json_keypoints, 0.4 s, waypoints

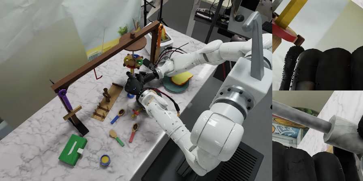R 577 -104 50, 87 11 -48, 5 -99 -13, 20, tips 22 -138 206, 32 -152 190, 12 -122 113, 25 -126 115, 25 -115 98. L 492 -20 195, 39 -91 -18, 92 39 0, 43, tips -22 140 194, -11 187 199, -8 130 109, -4 126 98, 9 126 85. Camera 41 551 1052, 36 -46 -81, -79 -61 0
{"right": {"points": [472.2, -116.8, 107.9, 575.6, -83.7, 53.0, 577.7, -123.4, 47.7], "thumb": [21.9, -138.0, 205.8], "index": [31.7, -151.7, 189.9], "middle": [12.4, -121.6, 112.6], "ring": [25.3, -125.8, 114.8], "little": [25.1, -114.8, 97.8]}, "left": {"points": [445.3, 89.0, 215.7, 520.5, -7.4, 194.5, 462.6, -32.0, 194.7], "thumb": [-22.0, 140.1, 193.8], "index": [-11.1, 186.8, 198.7], "middle": [-8.5, 130.1, 109.0], "ring": [-3.9, 126.2, 97.6], "little": [8.6, 125.8, 85.2]}}

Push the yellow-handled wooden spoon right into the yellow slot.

{"right": {"points": [472.1, -117.0, 108.0, 576.0, -93.8, 51.9, 577.1, -113.6, 49.2], "thumb": [21.1, -138.4, 206.0], "index": [31.5, -152.3, 190.4], "middle": [12.3, -121.7, 112.6], "ring": [25.2, -125.8, 114.7]}, "left": {"points": [481.7, 74.5, 216.3, 558.3, -23.1, 227.1, 497.0, -48.6, 227.2], "thumb": [-21.9, 140.1, 193.8], "index": [-10.9, 186.5, 198.6]}}
